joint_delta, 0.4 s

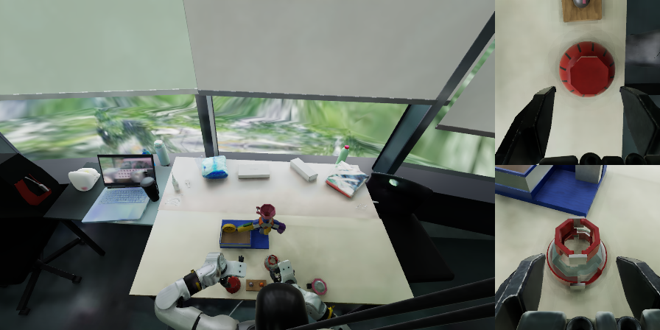R joints -16 -36 32 -38 55 45 -40, 277 -41 55, 80 33 -51, 38 -92 0, 55. L joints -52 80 -46 -34 -19 50 -69, 213 146 77, -1 -26 -97, -100 4 0, 49. Camera -73 66 1016, 70 4 -71, 6 -100 0

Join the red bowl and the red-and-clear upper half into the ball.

R468528517568470478531501 L521469471505521508540501
